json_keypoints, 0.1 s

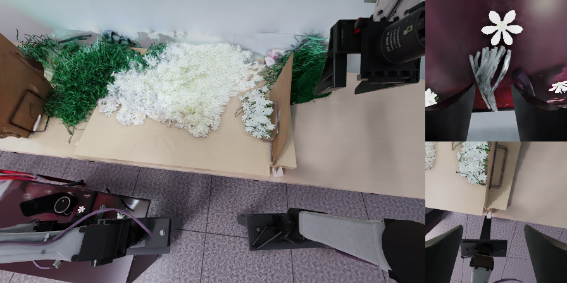R 279 -271 319, 48 1 -88, 3 -100 0, 87. L 36 539 -268, 0 0 -100, 36 93 0, 51. Camera 52 2 564, 41 -3 -91, -3 -100 2
{"right": {"points": [221.1, -272.4, 423.9, 277.1, -217.3, 318.6, 280.2, -324.2, 318.7]}, "left": {"points": [35.4, 538.8, -147.8, 48.2, 571.9, -267.8, 23.1, 505.8, -267.9]}}

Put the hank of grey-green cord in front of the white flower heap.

{"right": {"points": [221.1, -272.4, 424.0, 277.1, -217.3, 318.7, 280.2, -324.2, 318.7]}, "left": {"points": [39.0, 532.4, -158.3, 52.2, 562.1, -279.0, 26.3, 496.7, -277.5]}}
